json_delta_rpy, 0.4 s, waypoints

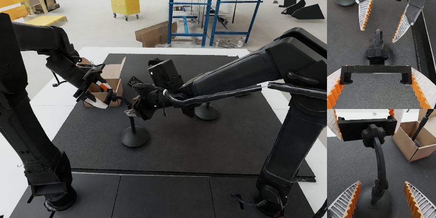R 264 114 171, 37 77 -52, 93 -34 15, 58. L 269 199 201, -2 -71 -70, -100 3 0, 73. Camera -207 -4 561, 76 2 -65, 2 -100 0

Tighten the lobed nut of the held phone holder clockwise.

{"right": {"position": {"x": -4.2, "y": 20.4, "z": 47.1}, "rotation": {"roll": 2.1, "pitch": -3.6, "yaw": 19.3}, "grip": 0.66}, "left": {"position": {"x": -0.2, "y": 0.0, "z": 0.0}, "rotation": {"roll": 0.0, "pitch": -0.1, "yaw": -0.1}, "grip": 0.64}}
